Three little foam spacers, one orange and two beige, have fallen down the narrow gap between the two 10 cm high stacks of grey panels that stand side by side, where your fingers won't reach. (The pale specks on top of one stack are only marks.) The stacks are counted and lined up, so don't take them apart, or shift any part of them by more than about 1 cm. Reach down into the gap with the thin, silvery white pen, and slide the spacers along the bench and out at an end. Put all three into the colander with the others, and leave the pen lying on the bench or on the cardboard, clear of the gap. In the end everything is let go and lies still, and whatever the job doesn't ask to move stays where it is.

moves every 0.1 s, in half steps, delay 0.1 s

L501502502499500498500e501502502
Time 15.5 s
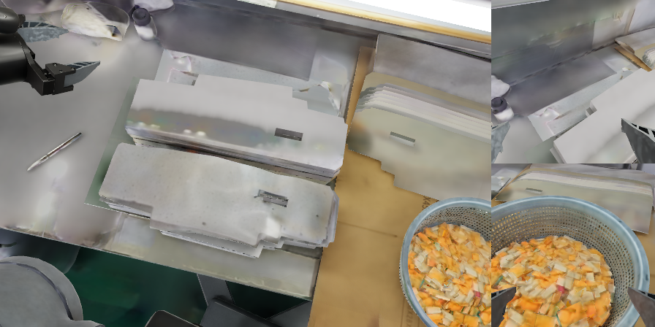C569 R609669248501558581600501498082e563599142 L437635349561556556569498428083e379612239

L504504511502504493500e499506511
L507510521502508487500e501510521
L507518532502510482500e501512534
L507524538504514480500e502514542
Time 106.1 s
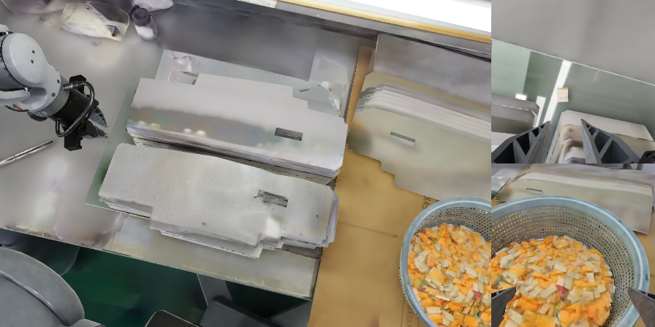C569 R609669248501558581600501498082e563599142 L433690339527596503493499600022e394570289

L513562494e507542525
L508552493e504534518
L504532494e501522510
L501514497e501508504
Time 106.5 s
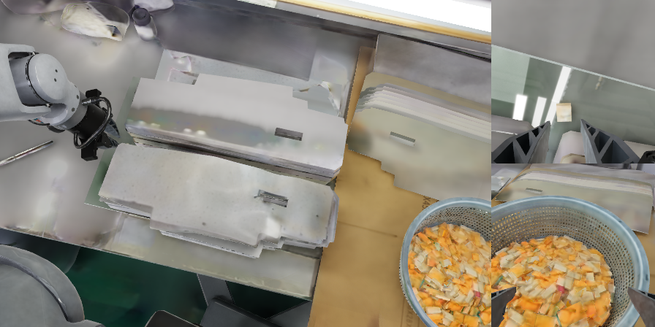C569 R609669248501558581600501498082e563599142 L436700338528596502493500600022e396577293

hold
hold
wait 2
L501504502
L500508500
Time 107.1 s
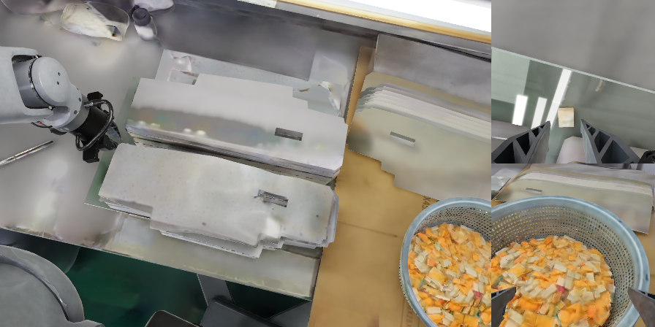C569 R609669248501558581600501498082e563599142 L436702338527596502493500600022e396578294

L502510499
L503510501
L503508501
L502508499
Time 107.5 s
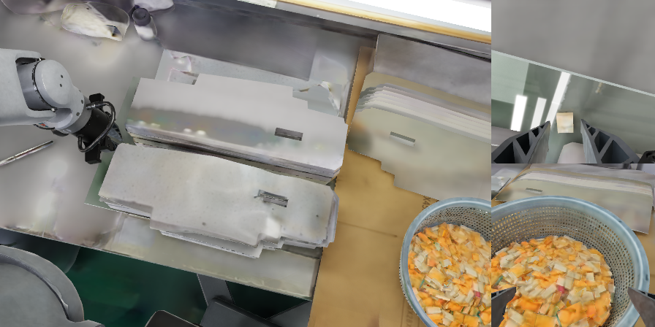C569 R609669248501558581600501498082e563599142 L436704338527596502493500600022e396579295

L502506499
hold
hold
hold
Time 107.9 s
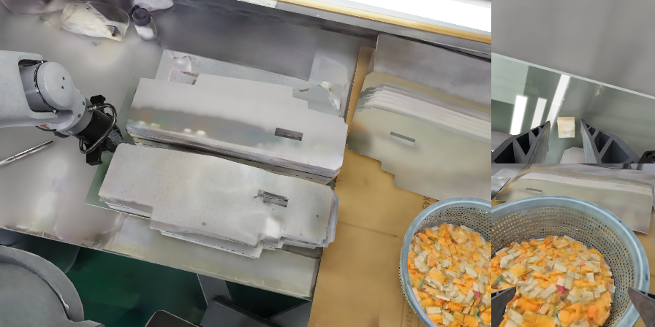C569 R609669248501558581600501498082e563599142 L436705338527596502493500600022e397580295

hold
L503498501502500499478
L501500502502500499478
L499500498500500500490
L499502498500500500490
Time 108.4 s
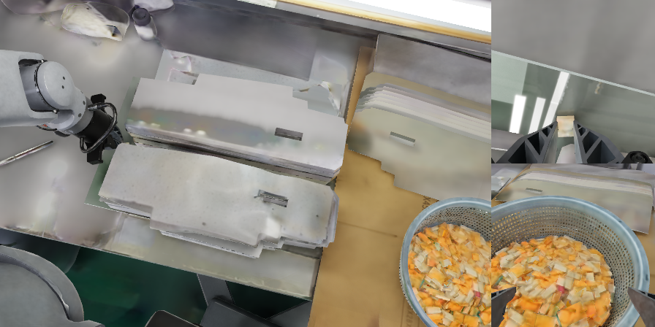C569 R609669248501558581600501498082e563599142 L437705338527596503493499600011e397580295

L499500498500500500490
L487460498499500503490
L474420498499498504490
L479398507503498503490
L482394504503498503490
L508400493501498510490
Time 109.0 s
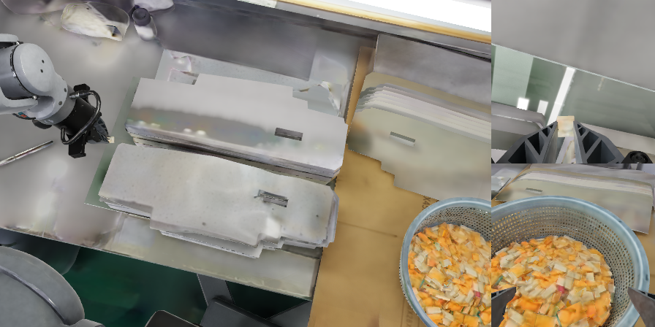C569 R609669248501558581600501498082e563599142 L432690336525597501492501600011e394570288

L535410479501498516490
L555434470501500515490
L558454472499500511490
L555464475499500509490
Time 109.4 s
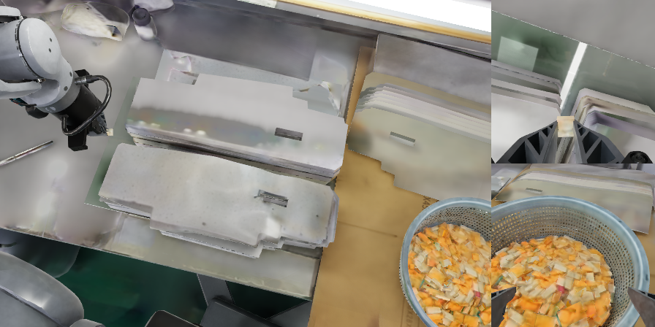C569 R609669248501558581600501498082e563599142 L439675332515599501489501599011e399556284

L554464477501502510490
L557464474501502510490
L556466472499500509490
L554468473499500511490
